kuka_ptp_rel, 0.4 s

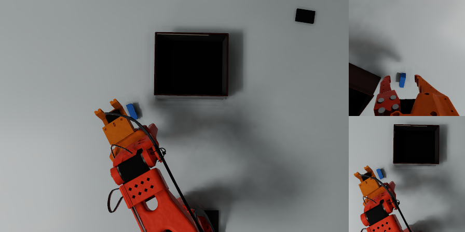R joints -29 -22 37 62 -83, 160 82 55, 19 11 -98, -54 84 -2, 39. Camera 180 23 604, 3 -1 -100, 1 -100 1

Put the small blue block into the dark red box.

PTP_REL {A1 1.16, A2 21.32, A3 -17.87, A4 -3.14, A5 -6.30}
GRIP(38.9)
